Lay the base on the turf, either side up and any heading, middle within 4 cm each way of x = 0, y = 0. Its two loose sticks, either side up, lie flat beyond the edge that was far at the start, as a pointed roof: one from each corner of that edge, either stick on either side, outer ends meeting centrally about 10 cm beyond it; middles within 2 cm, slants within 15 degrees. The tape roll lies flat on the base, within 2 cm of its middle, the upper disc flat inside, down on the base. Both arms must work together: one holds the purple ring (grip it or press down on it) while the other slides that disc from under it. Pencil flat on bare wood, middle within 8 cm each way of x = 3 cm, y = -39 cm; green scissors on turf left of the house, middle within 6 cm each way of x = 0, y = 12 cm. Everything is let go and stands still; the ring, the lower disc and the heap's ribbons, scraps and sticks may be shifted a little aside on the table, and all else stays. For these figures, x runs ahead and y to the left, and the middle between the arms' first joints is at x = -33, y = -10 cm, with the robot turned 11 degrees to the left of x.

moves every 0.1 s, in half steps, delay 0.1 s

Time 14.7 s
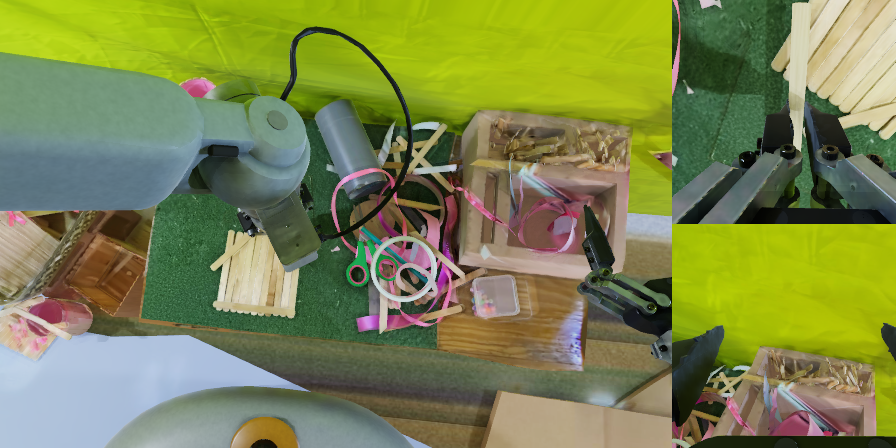C578 R571618282487525596599502513093e563629126 L484686290501600498410500456009e413557275

L506496540
L506496538501504498500
L506498531499506498500e494522502
L505498526e492526502
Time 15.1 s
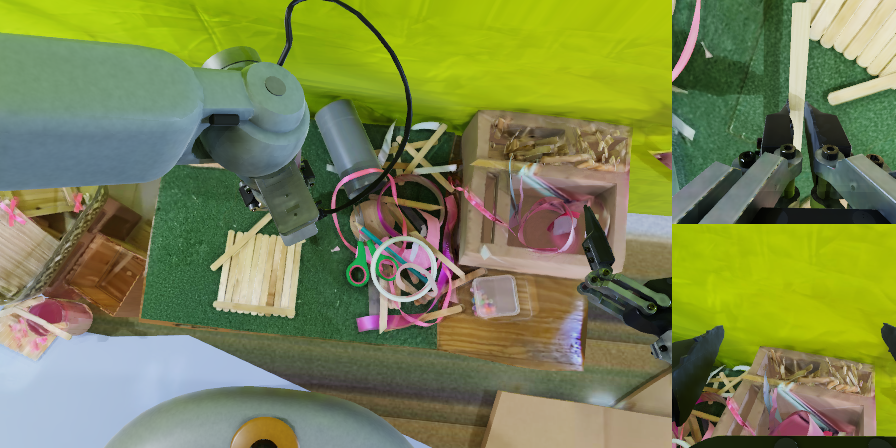C578 R571618282487525596599502513093e563629126 L485686297501600499408500460009e413559275

L506498517
L505502511
L503508505
L505512503
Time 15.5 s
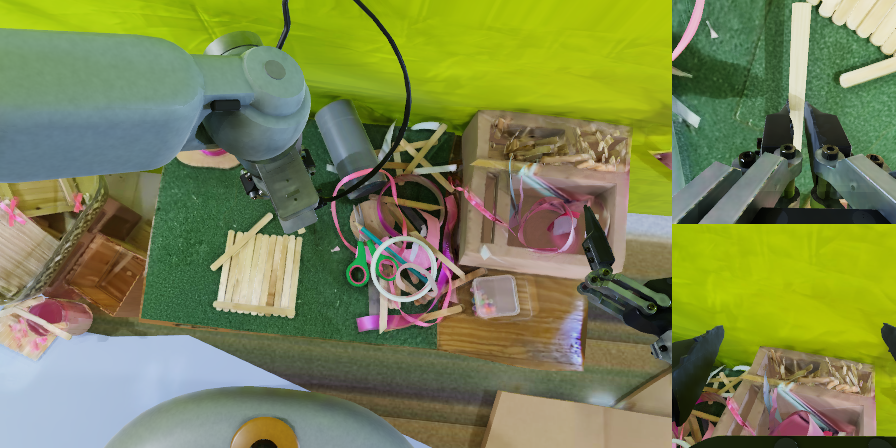C578 R571618282487525596599502513093e563629126 L485687300501600498409500459009e412563276

L505514503e494528500
L503510503e492530500
L504504501
L505498503
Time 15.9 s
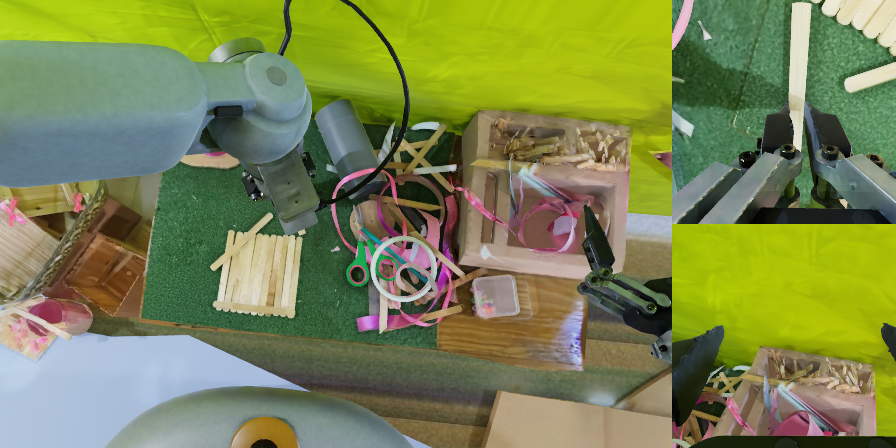C578 R571618282487525596599502513093e563629126 L485689300501600498409500460009e411566276

L505496503
L504496501
L502498501
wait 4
R485516504491498498460 L502496499500502500512
R469530508484498494460 L502494499500502500512
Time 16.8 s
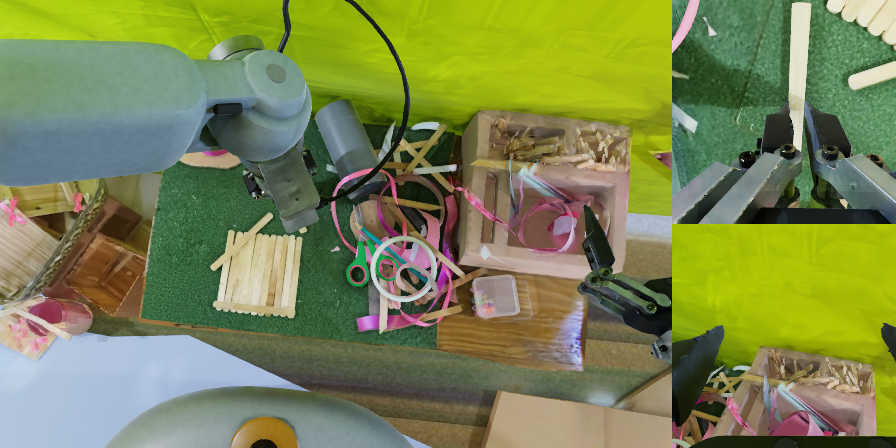C578 R571619282487527595599502513089e564628126 L485689300502600498409501459010e411566276

R459530511483496492460e560466509 L497478497500494500509
R455530512482496494460e571458511 L492466494500486500500
R457540509480496493467 L492474492500474500500e472504495
R455536510482494492478 L491488488500464500500e472518495
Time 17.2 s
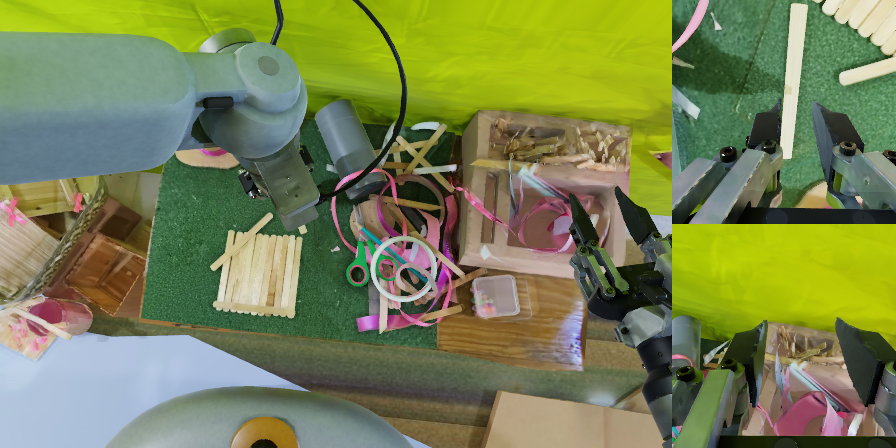C578 R564627285488542590599498514029e577621130 L484684300502600499414501450019e408565275

R455532510482494494491e604420533 L491498482498462501500
R456538507480494493500e607408545 L489496482498464501500
R457540503479494491500 L490496484500464500500
R457536501482496492500 L488496485499462498500
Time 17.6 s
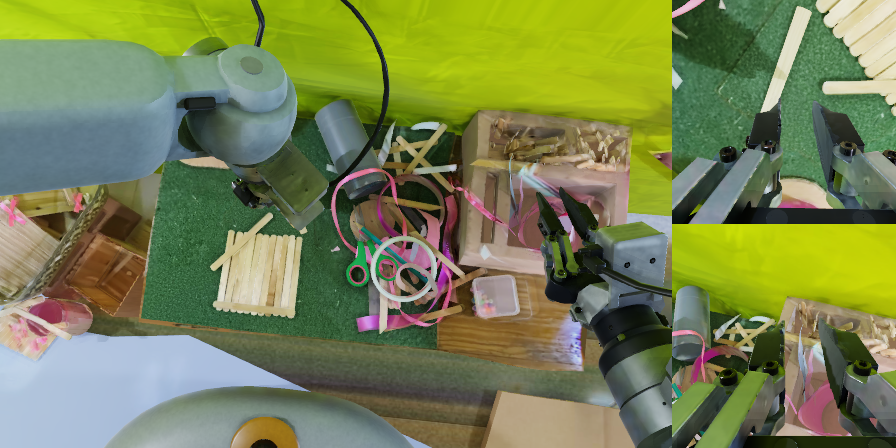C578 R557633287488552584599497516021e592609137 L482683298501600500429501430019e404568274

R456532499482496492500e570432571 L489496482498464499500
R457532495480494493500e566428578 L490496484498464501500
R459530492482494492500 L492496484500462500500
R460530490483496492500 L490498484499462498500
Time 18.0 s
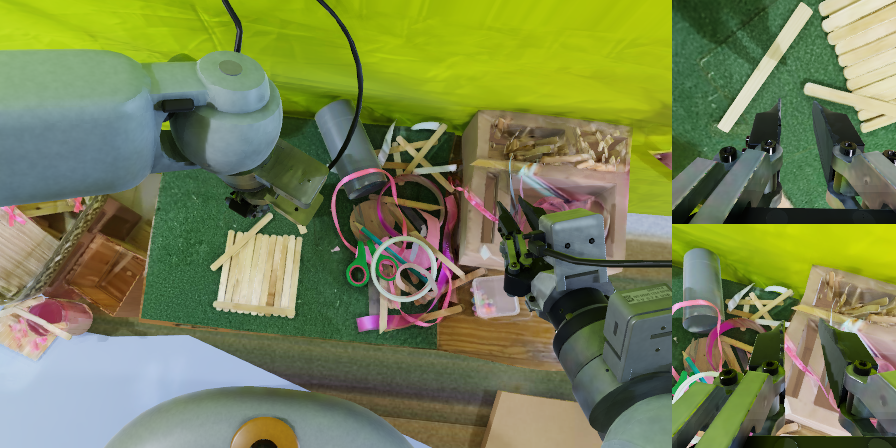C578 R548641286489566575598495519021e606596154 L480683294503600498455500411019e402565273

R457530484482496492500e541428588 L478494495503464503500
R456528482482496494500e527460582 L476496494502464506500e556400494
R464526480483496490500 L477496491501464504500e549420491
R455526477484494494500 L478496493503464503500
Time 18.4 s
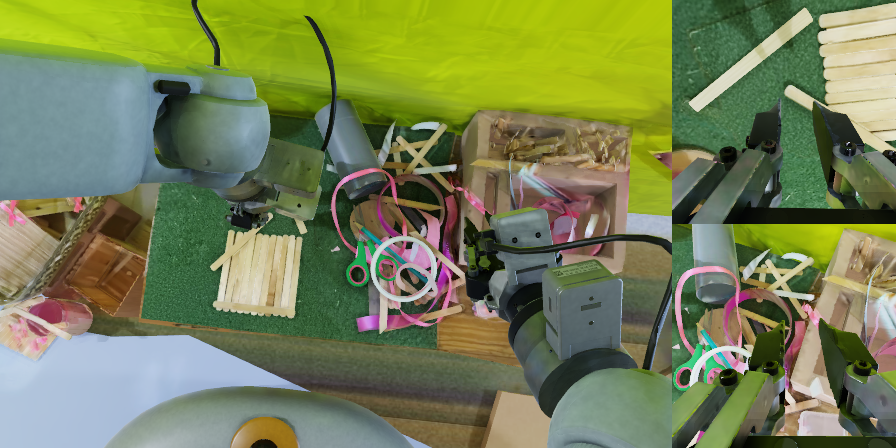C578 R540648282491576565597493521021e612589169 L477682292503600500482500402019e410547273

R452522473484494496500e506492571 L479496491501464504500
R457524470482496494500 L484498486499466502500
R459522469483496492500 L482496488501464502500
R455522468484494494500 L482496488501462502500e512470491
